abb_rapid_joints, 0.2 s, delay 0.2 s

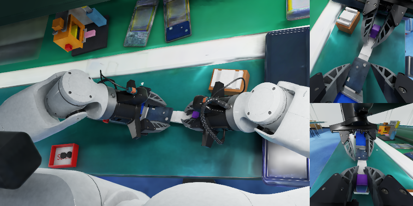R joints -46 -31 0 -109 41 -8 21, 285 11 50, 10 91 -41, 99 -10 1, 18. L joints 58 -27 -27 -126 -33 55 -22, 290 81 45, 15 -42 -89, -95 -30 -1, 51. Camera 19 -339 817, 32 48 -82, 17 -88 -45
T_ROB_R: MoveAbsJ [-46.4,-31.0,0.0,-108.7,41.2,-7.9,20.5], vmax, fine, tool0;
T_ROB_R: g_MoveTo 18.2;
T_ROB_L: MoveAbsJ [57.9,-27.3,-27.3,-126.5,-33.4,54.5,-22.4], vmax, fine, tool0;
T_ROB_L: g_MoveTo 50.7;

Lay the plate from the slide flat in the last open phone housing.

T_ROB_R: MoveAbsJ [-46.4,-30.2,0.0,-108.3,41.1,-7.7,20.6], vmax, fine, tool0;
T_ROB_R: g_MoveTo 0.0;
T_ROB_L: MoveAbsJ [58.5,-26.8,-27.1,-126.0,-33.6,55.2,-21.8], vmax, fine, tool0;
T_ROB_L: g_MoveTo 10.4;
